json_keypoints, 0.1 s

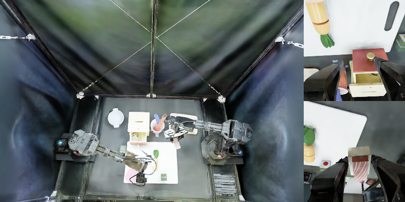R 36 -168 136, -28 -7 -96, 29 -96 -2, 35. L -71 44 130, 29 -1 -96, 1 100 -1, 54. Camera -212 11 1236, 44 -1 -90, 2 -100 2
{"right": {"points": [69.2, -159.4, 250.7, 27.6, -141.5, 136.3, 43.6, -193.7, 135.4]}, "left": {"points": [-106.5, 45.0, 245.0, -70.8, 80.8, 130.1, -71.9, 6.9, 130.4]}}

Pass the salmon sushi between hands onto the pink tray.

{"right": {"points": [96.0, -191.9, 253.6, 55.7, -182.4, 139.0, 70.3, -221.8, 138.3]}, "left": {"points": [-111.6, 77.3, 230.1, -70.2, 112.4, 117.5, -72.3, 42.1, 116.7]}}
